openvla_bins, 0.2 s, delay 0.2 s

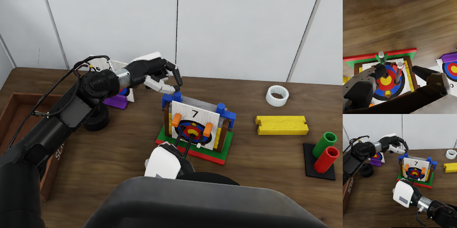R -7 127 813, 4 -12 99, -94 -33 0, 42, tips -5 109 185, -5 170 180, -14 122 115, -33 124 111, -52 128 109. L 21 -71 821, 87 49 9, 35 -73 58, 5, tips 9 132 174, 7 155 172, 17 123 114, 36 124 110, 55 128 108. Camera 815, 0 -61 -79

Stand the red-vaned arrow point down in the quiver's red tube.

127 129 130 149 147 111 103 128 128 128 128 128 128 128 128 128 128 128 128 128 128 128 128 128 128 128 128 128 6 128 128 128 128 128 128 128 128 128 128 128 128 128 128 128
